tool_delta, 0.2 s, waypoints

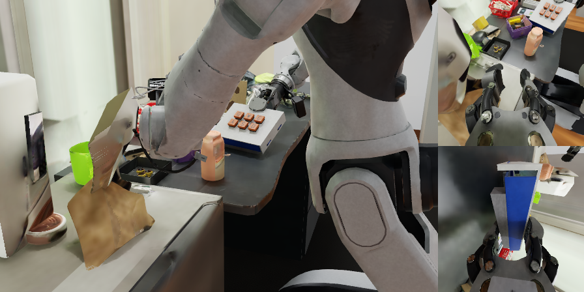R 121 459 1500, -54 44 -72, -26 -90 -36, 52. L -102 363 995, -9 42 90, 100 1 9, 34. Camera 543, 0 35 94, 100 1 0

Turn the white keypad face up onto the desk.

R501498500500500501459 L500500500500500500499
